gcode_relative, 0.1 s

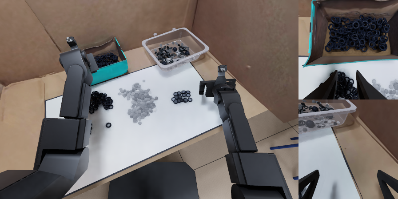R 604 -279 77, 84 -10 -53, -3 -99 14, 99. L 620 296 149, 52 21 -83, 41 -91 2, 32. Base. Camera 216 23 590, 50 0 -87, 0 -100 0

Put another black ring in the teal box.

T2 G91 G1 X-13.7 Y-0.5 Z-0.5 A0.5 B-0.8 C-0.6 S32.8
